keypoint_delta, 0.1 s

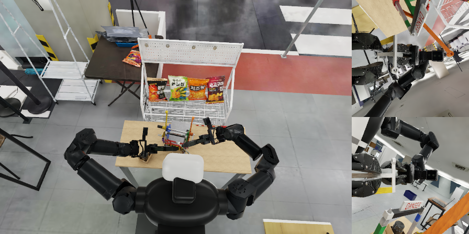R 74 1114 470, -95 2 -32, -13 88 45, 10. L 33 1108 451, 99 12 7, 14 -90 -42, 25. Camera 1408, 2 85 52, 100 -3 0

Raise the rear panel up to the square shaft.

R493496501499504506501488497 L500500500499504502500496498
